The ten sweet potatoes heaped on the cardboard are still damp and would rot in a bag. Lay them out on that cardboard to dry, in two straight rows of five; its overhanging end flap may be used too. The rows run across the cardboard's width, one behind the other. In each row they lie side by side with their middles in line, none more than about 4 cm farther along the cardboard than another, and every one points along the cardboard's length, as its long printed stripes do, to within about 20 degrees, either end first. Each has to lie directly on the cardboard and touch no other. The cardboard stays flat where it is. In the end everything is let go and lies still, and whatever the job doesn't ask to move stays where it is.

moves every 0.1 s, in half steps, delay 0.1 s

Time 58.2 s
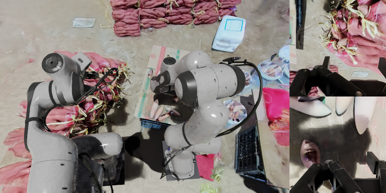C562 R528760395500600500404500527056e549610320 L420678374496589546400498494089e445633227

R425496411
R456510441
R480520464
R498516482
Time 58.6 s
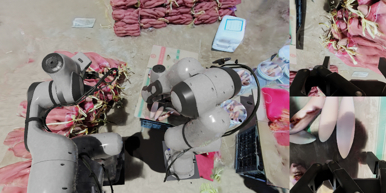C562 R516760383500600500404500528056e544608314 L420678374496589546400498494089e445633227

R505510490
R504506496
R504502498
R506500499
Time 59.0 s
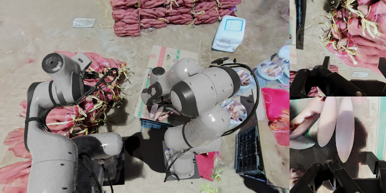C562 R515762382499600500404499529056e544608314 L420678374496589546400498494089e445633227

R506500499
R506500499
R506500499
R506500499
R504498500
hold
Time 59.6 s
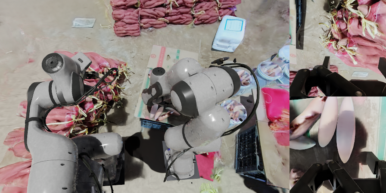C562 R516762382499600500404499530056e544608315 L420678374496589546400498494089e445633227

hold
hold
R505524507500500500508
R509550513500500500508
